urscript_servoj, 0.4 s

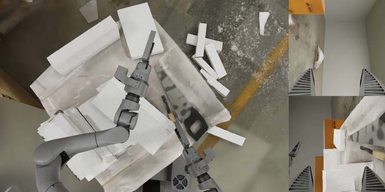R joints -95 -61 -25 -133 118 22 14, 371 -79 163, 83 51 -23, -19 -13 -97, 119. L joints 8 50 73 -126 -143 -59 1, 696 75 397, 98 -21 1, -1 0 100, 113. Camera 291 66 1442, 16 2 -99, 10 -99 0
servoj([-1.6541, -1.0661, -0.4325, -2.3223, 2.0517, 0.3813, 0.2400]) # right
rq_move(2) # right
servoj([0.1433, 0.8665, 1.2713, -2.2051, -2.4892, -1.0336, 0.0115]) # left
rq_move(16) # left

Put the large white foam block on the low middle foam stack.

servoj([-1.7691, -1.1660, -0.3269, -2.3295, 2.1439, 0.3777, 0.3260]) # right
rq_move(0) # right
rq_move(13) # left
